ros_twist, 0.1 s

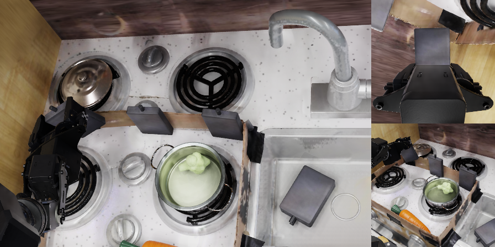R 308 176 106, 92 21 -32, -32 89 -34, 48. Camera 9 -191 705, 41 28 -87, 9 -96 -26

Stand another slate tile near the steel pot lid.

twist: {linear: {x: -0.004, y: -0.020, z: -0.036}, angular: {x: 0.65, y: 0.03, z: -0.44}}
gripper: {position: 0.041}
